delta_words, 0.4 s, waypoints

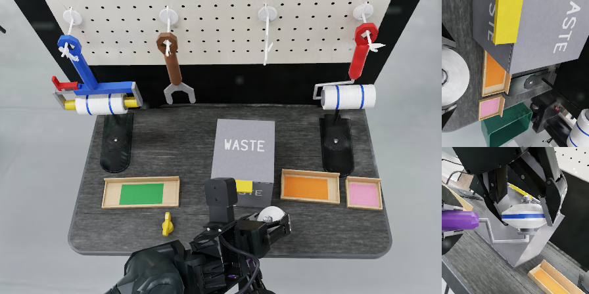R 6 787 202, -27 17 95, 55 84 0, 22. L 65 741 271, 57 60 56, 81 -52 -27, 66. Camera 865, -5 85 52, 100 5 0

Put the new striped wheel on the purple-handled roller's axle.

R right 0 tipaway 0 close 22 L right 1 near 1 tipnear 1 cw 1 open 20
